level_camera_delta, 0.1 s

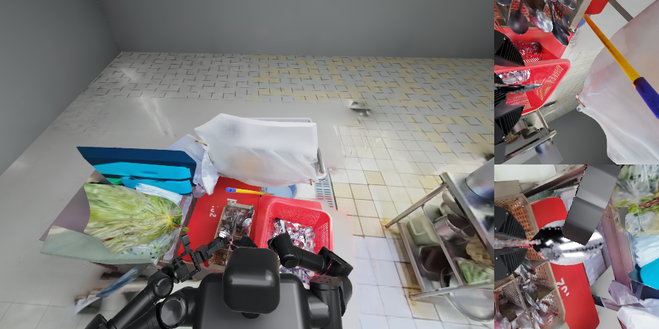R -91 1044 317, -69 58 44, 54 0 84, 9. L -137 995 335, 74 24 63, 54 -78 -33, 45. Camera 1337, -2 77 63, 100 2 0

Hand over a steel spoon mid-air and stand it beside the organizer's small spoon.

R500500500500500500491 L514503510500501500495
